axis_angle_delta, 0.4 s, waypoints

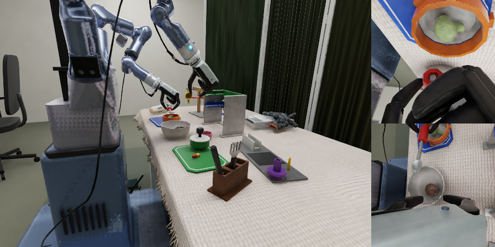R 361 -33 179, -33 41 -85, 94 5 -34, 32, tips -11 71 132, -10 125 138, -16 85 83, -34 84 78, -53 89 76. L 290 154 85, -20 -63 -75, 98 -14 -15, 24, tips 20 71 127, 24 119 133, 23 85 77, 39 86 69, 57 92 62. Camera 102 -782 286, 27 92 -28, 96 -28 0

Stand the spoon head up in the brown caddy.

right position: 0.0 0.0 0.0; rotation: 0.73 0.24 0.64 0.1; gripper: 3.1; thumb: 0.0 0.0 0.0; ring: 0.0 0.0 0.0
left position: 4.6 -9.0 4.2; rotation: -0.41 0.70 0.58 15.3; gripper: 0.1; thumb: 0.0 0.0 0.0
